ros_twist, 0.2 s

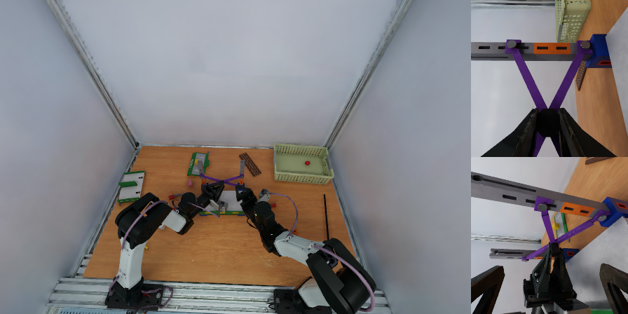R 351 -75 158, 84 49 -24, -9 -30 -95, 91. L 415 14 116, 74 -67 -1, 0 2 -100, 21. Camera -51 -64 895, 63 2 -77, 3 -100 0

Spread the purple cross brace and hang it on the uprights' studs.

right_twist: {linear: {x: 0.000, y: 0.000, z: 0.000}, angular: {x: 0.00, y: 0.00, z: 0.00}}
right_gripper: {position: 0.092}
left_twist: {linear: {x: 0.000, y: -0.004, z: 0.014}, angular: {x: 0.00, y: -0.04, z: -0.04}}
left_gripper: {position: 0.000}
